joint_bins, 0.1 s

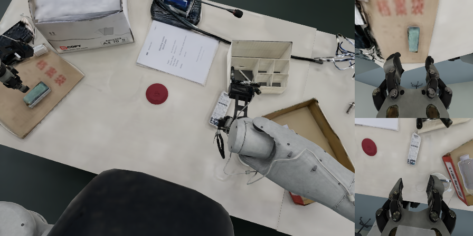R joints 28 -46 -30 -118 43 56 26, 412 -136 196, 37 10 -93, 12 -99 -6, 64. L joints 7 -8 1 -72 6 -34 -71, 347 601 148, 0 0 -100, -39 -92 0, 60. Camera 191 -23 1012, 22 7 -97, 29 -96 0

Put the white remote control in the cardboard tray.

103 119 135 140 162 128 82 135 128 128 128 128 128 128 128 127
